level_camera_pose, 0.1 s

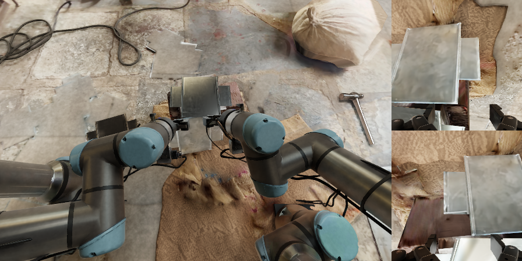R 80 581 292, -18 82 54, -98 -10 -18, 78. L -94 576 267, 4 82 57, -99 9 -5, 78. Camera 780, -1 93 38, 100 1 0
R520645323482582554402490482078 L477644317504582557401509495078

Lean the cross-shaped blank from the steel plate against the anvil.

R523632338485596522401487491078 L480630335513596524401514498078
